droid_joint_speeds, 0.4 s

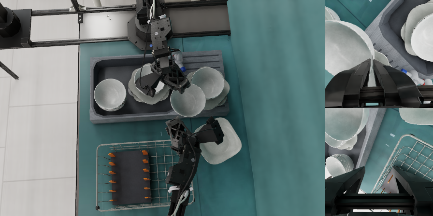R joints -18 -9 11 14 65 45, 79 -79 247, -9 42 -90, 38 -82 -42, 44. L joints 6 -8 13 11 70 52, 83 101 226, 21 -22 -95, -63 71 -30, 2. Camera 14 -285 1275, 2 29 -96, 100 -6 0

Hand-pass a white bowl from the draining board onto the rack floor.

[0.02, 0.12, 0.07, 0.01, -0.11, 0.04, 0.32, -0.18, 0.14, -0.01, -0.12, -0.24, 0.52, 1.00]
